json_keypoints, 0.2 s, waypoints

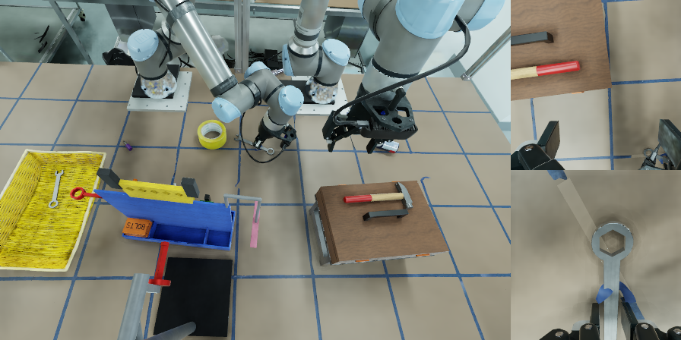R 295 66 18, -14 -27 -95, 90 -44 -1, 24. L 549 261 356, 12 1 -99, -4 -100 -2, 87. Camera 860 13 813, -48 5 -87, 1 100 5
{"right": {"points": [312.4, 99.0, 132.2, 275.8, 75.8, 18.2, 314.9, 56.5, 17.9]}, "left": {"points": [534.8, 259.0, 475.2, 547.1, 207.3, 355.0, 551.8, 314.3, 357.2]}}

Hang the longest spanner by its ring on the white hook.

{"right": {"points": [312.4, 98.9, 132.2, 273.9, 76.6, 18.2, 316.5, 55.5, 17.9]}, "left": {"points": [534.8, 259.1, 475.3, 547.1, 207.3, 355.1, 551.8, 314.4, 357.3]}}
